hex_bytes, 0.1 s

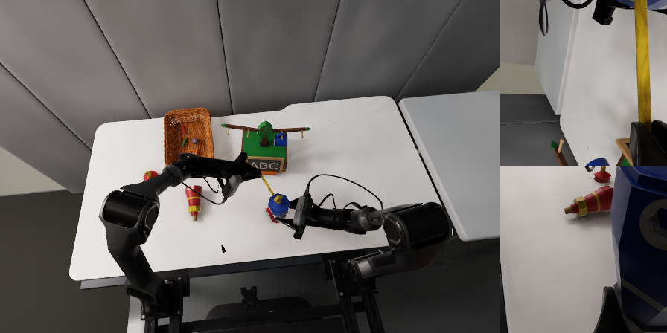R 88 845 280, -86 44 27, 30 -1 95, 43. L 13 782 385, 92 40 6, -37 89 -27, 6. Camera 982, -1 88 47, 100 1 0

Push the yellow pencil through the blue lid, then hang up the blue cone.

800800800800800800B368227FD808800800800FFF
